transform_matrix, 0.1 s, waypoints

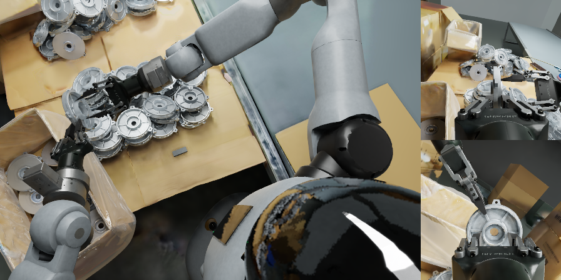R 560 -6 314, 52 83 -21, 76 -33 56, 50. L 533 36 338, 71 -54 -45, -51 -84 20, 15. Camera 105 37 1026, 19 -24 -95, -79 -62 0
right matrix: -0.392 0.762 0.516 0.560 0.448 -0.331 0.830 -0.006 0.803 0.557 -0.212 0.314; gripper: 0.050
left matrix: 0.482 -0.509 0.713 0.533 -0.088 -0.838 -0.539 0.036 0.872 0.197 -0.449 0.338; gripper: 0.015

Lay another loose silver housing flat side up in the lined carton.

right matrix: -0.390 0.764 0.514 0.560 0.455 -0.325 0.829 -0.006 0.801 0.557 -0.221 0.314; gripper: 0.064
left matrix: 0.486 -0.519 0.703 0.532 -0.088 -0.830 -0.551 0.036 0.869 0.206 -0.449 0.336; gripper: 0.003
